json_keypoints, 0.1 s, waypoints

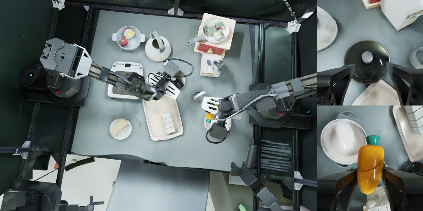R -72 -185 156, 6 10 -99, 18 98 11, 32. L 55 -9 72, 52 -36 -77, -51 -86 6, 57. Camera -262 24 1056, 20 1 -98, 10 -99 1
{"right": {"points": [-78.7, -196.9, 275.3, -76.3, -209.9, 153.3, -67.0, -159.5, 159.0]}, "left": {"points": [-7.8, 35.0, 164.4, 35.4, -42.0, 74.3, 74.6, 24.6, 69.4]}}

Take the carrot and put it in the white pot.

{"right": {"points": [-88.6, -213.3, 256.4, -85.8, -232.7, 136.3, -78.4, -193.6, 136.8]}, "left": {"points": [0.4, 32.4, 159.8, 45.7, -43.5, 69.8, 84.1, 24.0, 65.8]}}
